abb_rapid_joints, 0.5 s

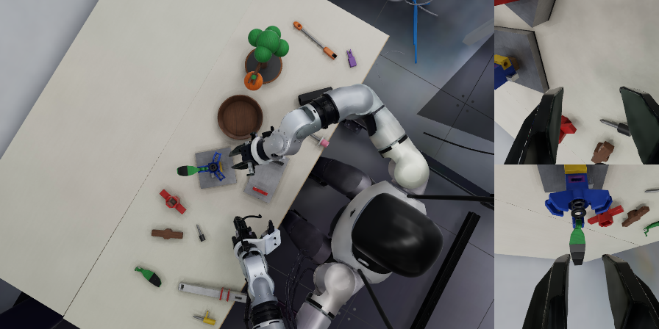R joints -99 -40 65 10 -60 -53 31, 342 46 172, 46 51 -73, -68 73 9, 25. L joints -103 106 -123 -39 17 2 -25, 237 187 71, 43 -23 -87, -58 67 -47, 40. Camera 293 65 1083, 2 -3 -100, -83 -56 0
T_ROB_R: MoveAbsJ [-98.9,-39.6,65.2,9.8,-60.4,-53.0,31.3], vmax, fine, tool0;
T_ROB_R: g_MoveTo 25.3;
T_ROB_L: MoveAbsJ [-102.9,106.1,-122.5,-38.8,16.9,2.0,-25.2], vmax, fine, tool0;
T_ROB_L: g_MoveTo 40.2;

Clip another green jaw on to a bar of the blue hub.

T_ROB_R: g_MoveTo 25.0;
T_ROB_L: MoveAbsJ [-104.3,105.4,-122.8,-39.8,-1.7,3.8,-42.3], vmax, fine, tool0;
T_ROB_L: g_MoveTo 41.3;
